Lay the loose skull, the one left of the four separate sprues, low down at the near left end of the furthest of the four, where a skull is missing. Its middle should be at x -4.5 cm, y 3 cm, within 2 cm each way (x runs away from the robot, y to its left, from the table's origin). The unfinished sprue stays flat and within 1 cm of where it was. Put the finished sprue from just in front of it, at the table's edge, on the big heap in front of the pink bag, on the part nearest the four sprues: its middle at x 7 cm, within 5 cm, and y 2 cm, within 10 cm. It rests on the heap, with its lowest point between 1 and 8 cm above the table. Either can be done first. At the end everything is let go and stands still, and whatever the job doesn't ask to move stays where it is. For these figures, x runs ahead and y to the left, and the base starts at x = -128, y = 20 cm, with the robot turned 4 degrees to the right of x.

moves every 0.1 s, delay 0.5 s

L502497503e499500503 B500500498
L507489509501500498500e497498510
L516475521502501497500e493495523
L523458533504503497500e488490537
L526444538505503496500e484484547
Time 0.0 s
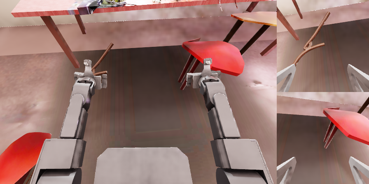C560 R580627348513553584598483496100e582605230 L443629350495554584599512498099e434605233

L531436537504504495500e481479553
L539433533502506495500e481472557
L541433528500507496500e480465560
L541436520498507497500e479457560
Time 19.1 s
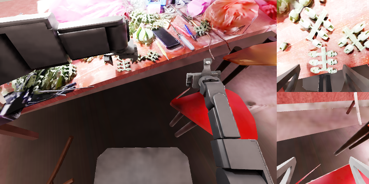C560 R580627348513553584598483496100e581605231 L484602341498599510599501511081e424538305

L504510500
L503509499
L503509499500500500495
L503509499500500500495
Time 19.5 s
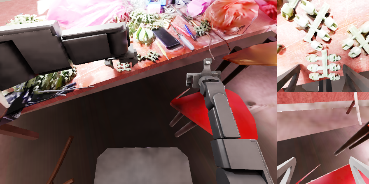C560 R580627348513553584598483496100e581605231 L484605341498599511599500511081e424541305

L503509498499500500492
L503509497498500500492
L504509497498500500492
L504508496499501500492e504505500
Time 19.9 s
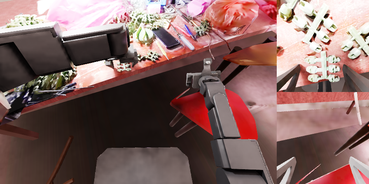C560 R580627348513553584598483496100e581605231 L484605342499599511599500511080e424542304

L504508496499501500492
L504508495498501500492
L504508495498501500492
L504508495498501500495
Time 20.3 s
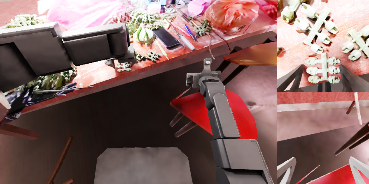C560 R580627348513553584598483496100e581605231 L484605343499599512599500512068e424542304

L504508495498501500495
L504499494498501500506
L505490492
L505477494
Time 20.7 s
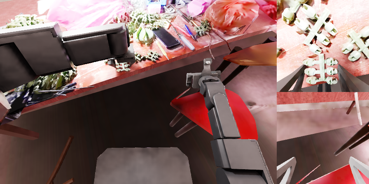C560 R580627348513553584598483496100e581605231 L484605343499599513599500512061e424542304

L505468497
L497467513503509501500
L489477522503516504500
L476487528502514506500
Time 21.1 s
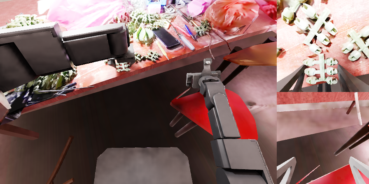C560 R580627348513553584598483496100e581605231 L483605342499599512599500512061e424541305

L471489534503512506500
L476493526503505504500e494476500
L476494526503505504500e496476500
L476493531503513506500
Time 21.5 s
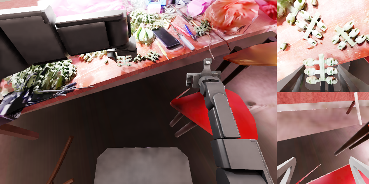C560 R580627348513553584598483496100e581605231 L486594343499599512600501497061e424532306

L477494526503505504500
L473497527502503504500
L477501528502510504500
L476499528503506505500
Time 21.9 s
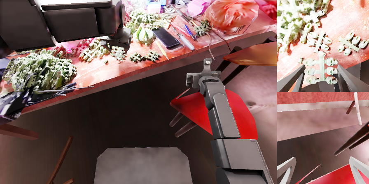C560 R580627348513553584598483496100e581605231 L480591352497599513597505478061e421523306

L478498525503504504500
L481500522502505503500
L482500521502503503500
L484499518502502503500e504492502
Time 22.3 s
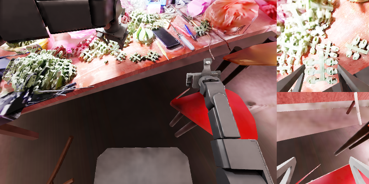C560 R580627348513553584598483496100e581605231 L474591361496599516592510462061e421519306

L489499515502503502500e505492502
L493497511
L496499509501501501500
L498499509501503501500
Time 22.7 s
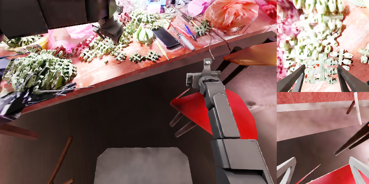C560 R580627348513553584598483496100e581605231 L470591368494598518588514454061e421517307

L497499510502503502500
L497499510502502502500
L499498509501502501500
L500498507
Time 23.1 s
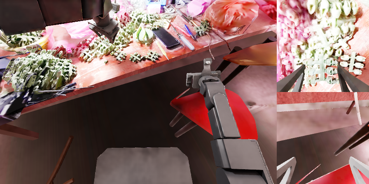C560 R580627348513553584598483496100e581605231 L465592372493598520586516451061e422516307

L501497505
L502498504
L502498504
L502497504
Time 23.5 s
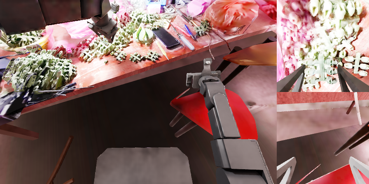C560 R580627348513553584598483496100e581605231 L464593374493598521584517448061e422516307

L503498503
L503498503
L503498503
L503498503
L503498503
L502497503
L500498502
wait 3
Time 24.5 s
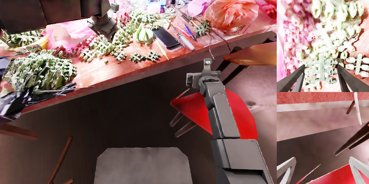C560 R580627348513553584598483496100e581605231 L464592375493597521583517448061e423516307

L498506502
L497512502
L496516501
L497516500
L499516497498500501514
L500511496498500501512
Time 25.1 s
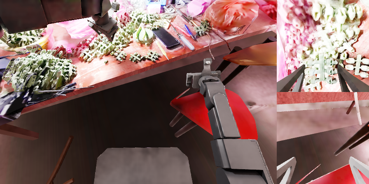C560 R580627348513553584598483496100e581605231 L464592376493597522583518448061e423516307

L502506497499500500507
L501505498
L501505497
L501505497
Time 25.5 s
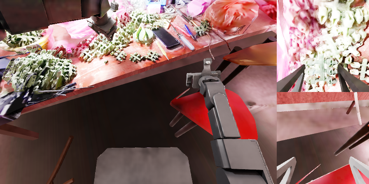C560 R580627348513553584598483496100e581605231 L462595378492597523583519448065e424517308

L502496495
L504488493
L505484481497503498495
L506480470495505496495
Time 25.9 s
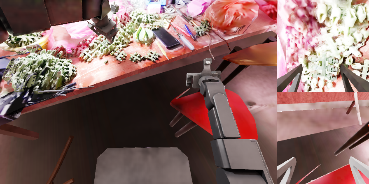C560 R580627348513553584598483496100e581605231 L462595378492597523583519448072e424517308

L499489462493506495492
L498499460492507494492
L500505459491507494492
L502503473495504496492
L501507479496502497492
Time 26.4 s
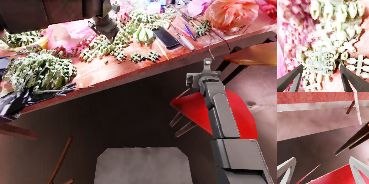C560 R580627348513553584598483496100e581605231 L464591372493598519582517445068e421515306

L502510479496503497492
L499511479496502497492
L498513480496501498492
L499512482496501498492
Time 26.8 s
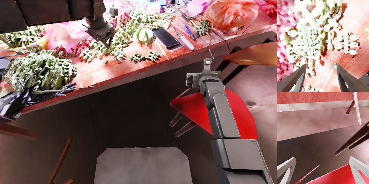C560 R580627348513553584598483496100e581605231 L463590361498599512579509439057e414513303

L499509485497501498493
L497508487497500498500
L497509487497500498500e495500497
L498510487497500498500e496500497
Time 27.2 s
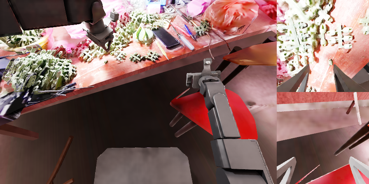C560 R580627348513553584598483496100e581605231 L464592356500600510577506436044e411514302

L496509486497501500500
L498507488497501499500
L497505490
L496503492
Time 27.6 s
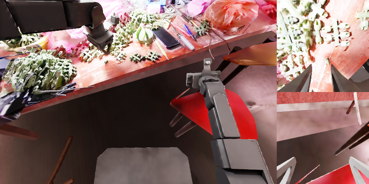C560 R580627348513553584598483496100e581605231 L465594354502600508576503435035e410515301

L496503493
L496503493
L497503493
L496503493
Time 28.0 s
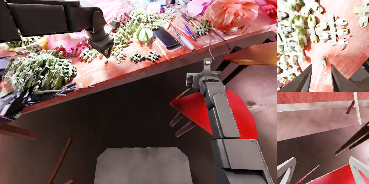C560 R580627348513553584598483496100e581605231 L465596351502600506575502434035e410515301

L497503493
L496503493
L496503493
L496502493
L497502493
L497503493
L497503493
L496511491
L496518489
L495521488
L495520489
L495515493
L496514494
L497515494
L497516494
